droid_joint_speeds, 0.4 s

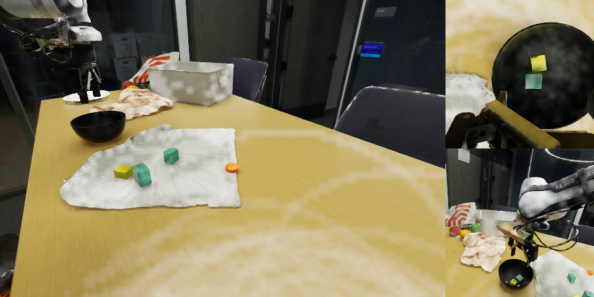R joints 40 25 1 -96 -1 120 89, 498 432 137, -3 1 -100, 74 67 -2, 88. Camera 161 -338 334, 71 53 -46, 59 -80 -1

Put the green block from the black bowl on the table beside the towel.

[0.01, -0.01, -0.02, -0.01, 0.01, 0.01, 0.00, 0.00]
